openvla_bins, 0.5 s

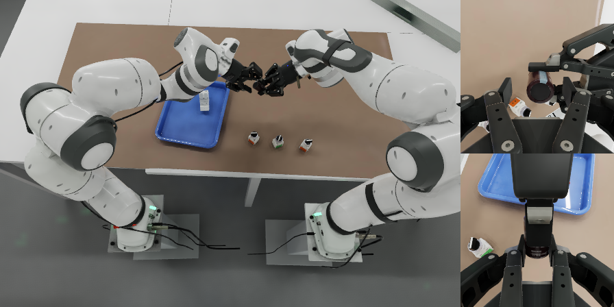R 119 -246 1031, -71 30 64, -3 -92 39, 30. L 99 -253 1014, 72 26 64, 69 -30 -65, 63. Camera 1022, 0 -39 -92

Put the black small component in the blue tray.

128 128 127 128 128 128 1 129 129 129 128 128 128 170
